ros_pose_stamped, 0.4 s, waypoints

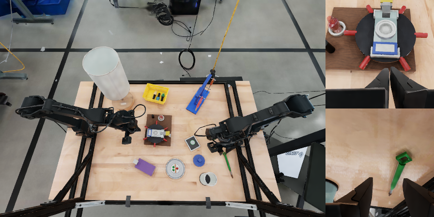R -120 -323 52, -49 -11 -87, 26 -96 -3, 31. L -7 147 101, -2 -65 -76, -100 2 1, 0. Camera -253 6 932, 41 1 -91, 1 -100 -1
right_pose: {position: {x: -0.1202, y: -0.3230, z: 0.0522}, orientation: {x: 0.957, y: 0.133, z: -0.259, w: 0.019}}
right_gripper: {position: 0.0314}
left_pose: {position: {x: -0.0068, y: 0.1468, z: 0.1007}, orientation: {x: 0.659, y: -0.669, z: 0.239, w: 0.248}}
left_gripper: {position: 0.0000}

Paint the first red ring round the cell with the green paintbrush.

right_pose: {position: {x: -0.1284, y: -0.3372, z: 0.0454}, orientation: {x: 0.956, y: 0.106, z: -0.274, w: 0.026}}
right_gripper: {position: 0.0321}
left_pose: {position: {x: -0.0067, y: 0.1469, z: 0.1010}, orientation: {x: 0.659, y: -0.668, z: 0.240, w: 0.249}}
